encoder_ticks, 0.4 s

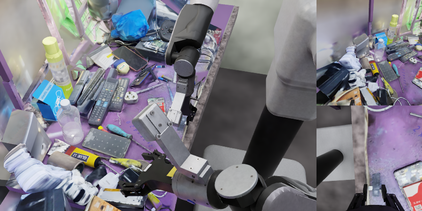R joints 86 3 -117 -86 91 61 -1, 316 62 34, -2 2 -100, 99 -13 -3, 29. L joints 28 41 -57 -120 -17 56 -68, 357 428 289, 74 -31 -59, -38 -92 1, 70. Camera 233 707 818, 17 -65 -74, -97 -25 -1
3023,2086,721,1070,3080,2743,2032,29,2361,2514,1394,683,1856,2683,1270,70

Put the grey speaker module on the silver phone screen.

3050,2058,688,1080,3109,2727,2022,29,2361,2514,1394,683,1856,2683,1270,70
